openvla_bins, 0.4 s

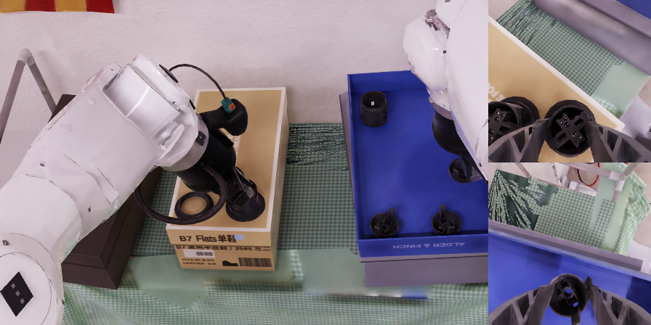R 278 5 957, 27 50 82, 23 79 -56, 35. L -4 40 1022, 47 39 80, 55 58 -60, 36. Camera 957, -14 -61 -78

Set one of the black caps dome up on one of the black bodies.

125 128 127 132 122 133 69 128 127 128 127 128 128 155
